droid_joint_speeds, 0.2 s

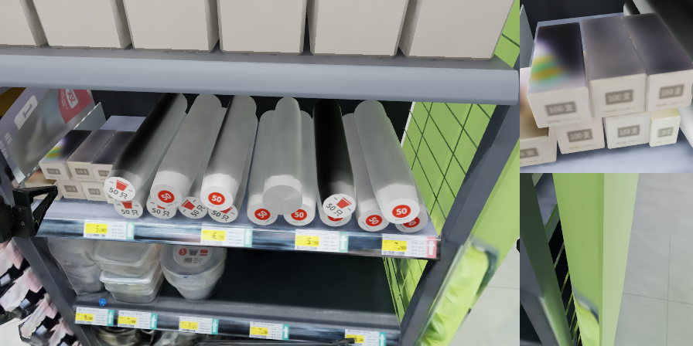R joints 23 42 83 -67 11 4, 181 -362 102, 89 17 -43, 20 -98 2, 98. L joints 31 41 79 -56 37 14, 203 409 129, 96 -12 -25, -13 -99 -4, 95. Camera -175 17 469, 79 7 -61, 8 -100 0

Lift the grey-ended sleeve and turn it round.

[1.96, 0.13, -0.07, -0.03, 1.63, 0.83, 0.00, -1.99, -0.20, -0.26, 0.28, -1.85, -0.52, 0.12]
